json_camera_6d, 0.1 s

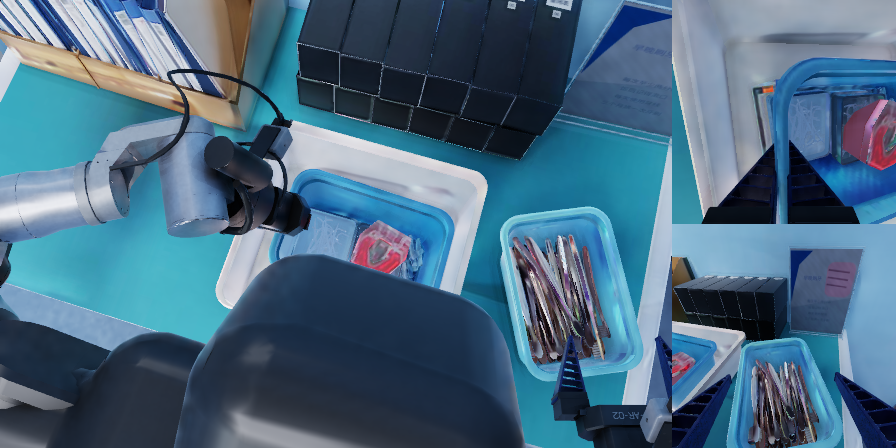R 331 141 799, 0 -86 51, 100 1 1, 103. L -62 -2 986, 35 14 92, 90 20 -38, 10. Camera 1032, 0 -28 -96
{"right": {"position": [0.331, 0.141, 0.799], "rotation": [0.015, -0.506, -0.862, 1.000, 0.006, 0.014], "gripper": 0.103}, "left": {"position": [-0.062, -0.002, 0.986], "rotation": [0.239, -0.969, 0.057, 0.905, 0.201, -0.376], "gripper": 0.010}}

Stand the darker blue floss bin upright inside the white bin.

{"right": {"position": [0.331, 0.141, 0.799], "rotation": [0.015, -0.506, -0.862, 1.000, 0.006, 0.014], "gripper": 0.103}, "left": {"position": [-0.065, 0.002, 0.990], "rotation": [0.240, -0.969, 0.058, 0.907, 0.202, -0.369], "gripper": 0.030}}
